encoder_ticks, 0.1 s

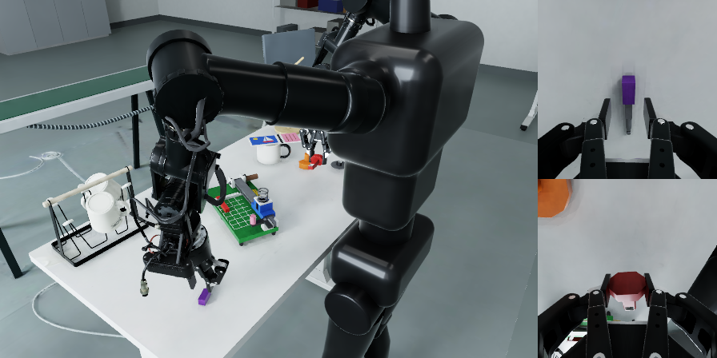R joints 102 -22 -64 86 -102 -8 32, 285 -208 87, -13 31 -94, -99 -2 13, 43. L joints -97 60 69 -99 -61 0 14, 234 371 58, 8 -20 -98, 93 37 0, 37. Camera -257 801 704, 50 -69 -52, -81 -59 0
3213,1795,1316,3025,893,1957,2408,43,948,2726,2838,922,1350,2049,2203,37

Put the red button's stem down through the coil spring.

3196,1779,1338,3005,976,1987,2445,0,948,2726,2838,922,1350,2049,2203,36
